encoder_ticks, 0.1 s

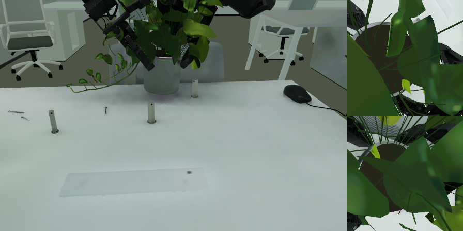R joints -56 -54 72 -93 -21 15 63, 445 -134 109, -10 56 -82, 98 17 0, 103. L joints -33 19 -47 -115 38 79 3, 425 -74 105, 35 -52 -78, -84 -55 -1, 102. Camera 1388 -133 383, -90 7 -43, 8 100 0
1406,1433,2869,990,1814,2217,2760,103,1678,2263,1513,745,2479,2942,2080,102

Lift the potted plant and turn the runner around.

1380,1489,2881,1072,1848,2114,2833,92,1764,2190,1586,707,2478,2972,2188,95
